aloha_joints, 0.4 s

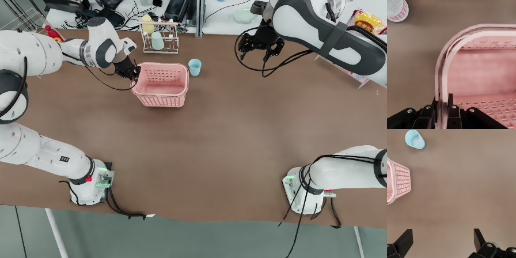R joints 20 -15 14 -110 11 100 33, 378 -200 446, 0 13 -99, 1 -99 -13, 88. L joints -16 -4 -5 -139 -10 138 -13, 456 338 185, 0 -13 -99, 1 -99 13, 15. Camera -179 6 1063, 39 1 -92, 4 -100 0
[-0.272, -0.064, -0.092, -2.418, -0.178, 2.400, -0.232, 0.17, 0.354, -0.259, 0.246, -1.924, 0.190, 1.744, 0.574, 0.99]

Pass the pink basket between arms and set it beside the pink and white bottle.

[-0.273, -0.036, -0.093, -2.434, -0.185, 2.445, -0.219, 0.00, 0.354, -0.259, 0.246, -1.924, 0.190, 1.744, 0.574, 1.00]
